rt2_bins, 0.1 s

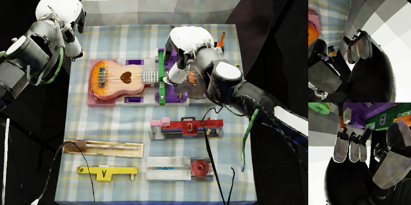R 527 -20 103, -8 77 -64, -99 0 12, 43, tips 40 109 71, 45 44 84, 26 79 3, 39 82 -12, 57 74 -22. L 593 209 130, 0 -39 -92, 100 0 0, 48, tips 22 -109 82, 23 -40 88, 19 -76 14, 35 -76 4, 52 -75 -7. Camera 151 -9 869, 34 3 -94, 1 -100 -3

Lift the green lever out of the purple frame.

0 128 130 127 128 128 128 123 128 128 128 128 128 128 128 128 128 128 128 128 128 128 128 128 128 128 128 128 128 110 128 128 128 128 128 128 128 128 128 128 128 128 128 128 128
